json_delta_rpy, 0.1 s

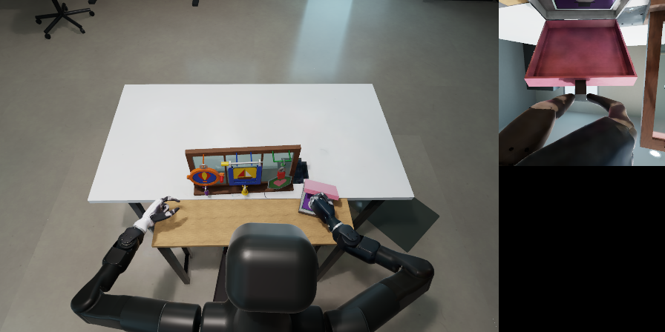R 501 -248 144, 94 -24 -24, 25 97 1, 13, tips 1 92 167, 1 131 179, -12 97 120, -32 101 120, -51 103 118. L 424 324 154, 14 -99 -1, 98 14 -12, 26, tips -13 110 156, -14 160 161, 5 116 106, 20 117 104, 41 119 104. Camera -81 41 1200, 56 1 -83, 3 -100 1

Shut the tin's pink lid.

{"right": {"position": {"x": -5.2, "y": 0.7, "z": -9.8}, "rotation": {"roll": -0.2, "pitch": -0.9, "yaw": -0.3}, "grip": 0.10}, "left": {"grip": 0.35}}
